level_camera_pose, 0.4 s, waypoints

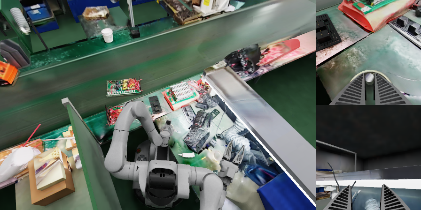R 482 992 386, 44 -30 84, 89 0 -46, 59. L 104 1318 678, 16 73 66, 97 0 -24, 16. Camera 1346, 1 83 56, 100 -1 0
R620748346544470584589500454059 L526829420516573566597500476016

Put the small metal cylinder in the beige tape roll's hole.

R620748346544470584589500454060 L526830419517573566597500476031
